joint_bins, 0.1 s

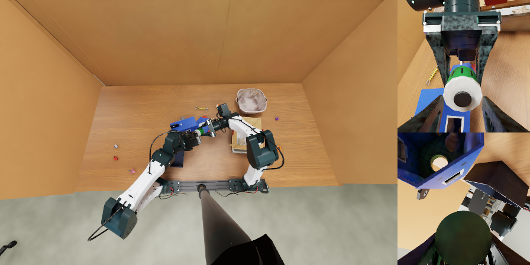R joints 19 111 70 -35 -71 77, 303 20 139, -21 92 -32, -82 -35 -46, 43. L joints -29 59 32 -5 17 46, 269 50 175, 57 -65 -51, -81 -33 -49, 39. Camera 19 35 896, 35 -1 -94, -2 -100 0

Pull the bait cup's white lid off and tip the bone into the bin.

128 128 128 128 128 128 0 128 130 128 129 128 128 109
